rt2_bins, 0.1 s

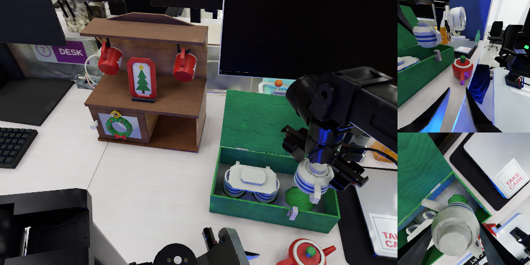R 345 -208 135, 16 -20 -97, -72 -69 2, 72. L 169 -92 60, 36 -90 -23, -92 -38 3, 31. Camera -17 -6 607, 68 8 -72, 12 -99 0

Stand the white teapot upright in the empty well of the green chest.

0 129 127 127 128 128 130 77 126 126 126 129 128 128 163
